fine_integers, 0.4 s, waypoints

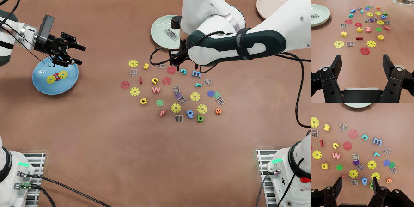R 333 -136 207, -2 0 -100, 7 -100 0, 66. L 417 267 165, -12 -89 -44, -99 7 12, 70. Camera -214 -5 1083, 42 -1 -91, -2 -100 0
33299,-13570,20694,31354,1033,-315,6584,41699,26674,16464,15086,-15023,8014,7012

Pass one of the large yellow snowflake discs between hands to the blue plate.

32218,-9650,16619,31374,1118,9,6550,42086,25293,12427,12648,-15742,8911,7031
